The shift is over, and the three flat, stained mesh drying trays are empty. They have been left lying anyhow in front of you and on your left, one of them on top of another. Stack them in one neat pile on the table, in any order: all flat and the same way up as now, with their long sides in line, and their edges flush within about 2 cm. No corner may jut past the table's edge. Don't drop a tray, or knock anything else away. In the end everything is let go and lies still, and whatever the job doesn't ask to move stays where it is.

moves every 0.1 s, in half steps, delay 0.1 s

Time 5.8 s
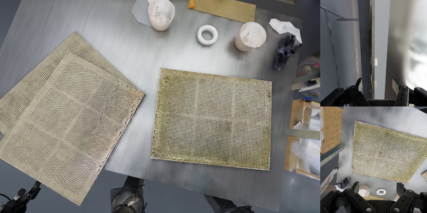C583 R609570213497587549400502491087 L354668176549500587500400500060

L516506531502500501482
L519506534502500501475
L519504536500500500484
L517502532500500500488
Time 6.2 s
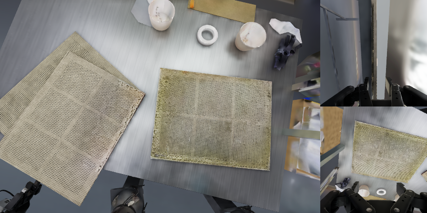C583 R609570213497587549400502491087 L356669180549500587500400500042

L516500531500500500482
L514500530500500500490
L511498522499500502470
L506498515499500502470
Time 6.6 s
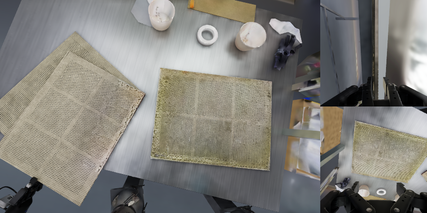C583 R609570213497587549400502491087 L358670183549500587499400500028

L504498508499500502473
L502498504500500500475
L500498503500500500487
L500496503500500500491
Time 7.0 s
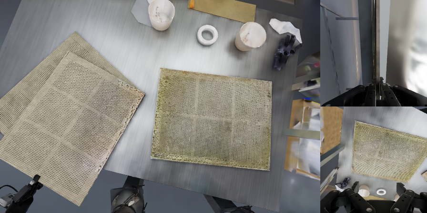C583 R609570213497587549400502491087 L359670184549500587500400500008

L499496502500500500491
L499496502500500500491
hold
hold
hold
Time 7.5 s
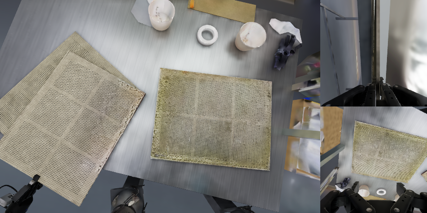C583 R609570213497587549400502491087 L359669184549500587500400500008

hold
L497502495
L495502491
L490502481
L486502473
L484504466
L482504465
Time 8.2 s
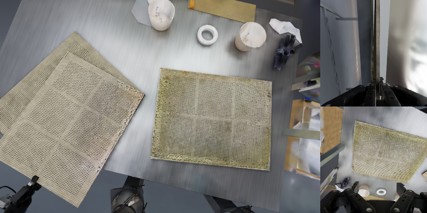C583 R609570213497587549400502491087 L358669183549500587500400500008

L482504462
L482504462
L481504461
L481504461
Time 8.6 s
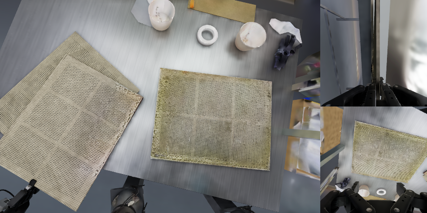C583 R609570213497587549400502491087 L355669178549500587500400500008

L482504462
L482504462
L485504467
L488504474
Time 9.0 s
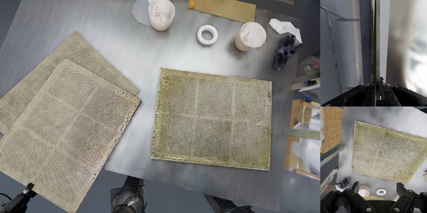C583 R609570213497587549400502491087 L353669174549500587500400500008

L492504481500500500523
L495504488500500500523
L498504493500500500523
L499504494500500500523
